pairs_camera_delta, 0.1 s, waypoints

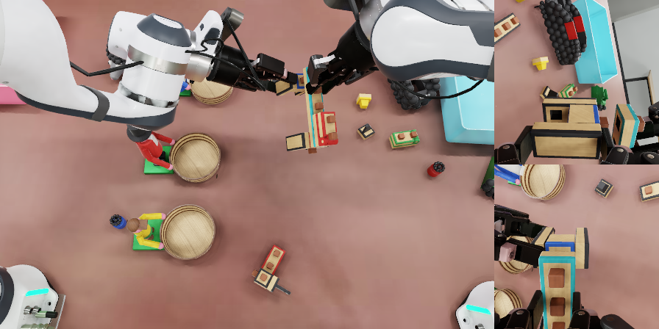R 141 -151 731, -38 33 86, 90 -9 43, 31. L 80 -172 793, 90 17 40, 41 -8 -91, 63. Camera 896, -2 -36 -93

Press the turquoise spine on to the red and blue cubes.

R: grip=-30 | L: position x=+2 y=-3 z=-5 rotation rx=+0.1 ry=-1.3 rz=+0.8 grip=-41
